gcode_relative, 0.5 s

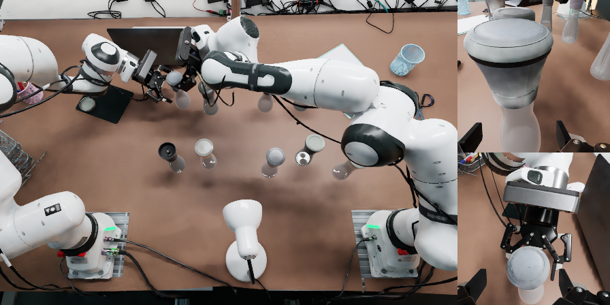R 525 215 208, 7 70 -71, 99 -11 -1, 89. L 534 249 83, -27 -79 -55, -95 31 2, 89. Camera -44 18 1044, 32 2 -95, -1 -100 -2

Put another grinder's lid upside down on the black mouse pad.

T1 G91 G1 X1.2 Y9.0 Z-8.9 A0.1 B0.1 C-0.1 S88.8
T2 G91 G1 X-2.0 Y-5.5 Z-3.8 A0.0 B0.0 C0.0 S88.5
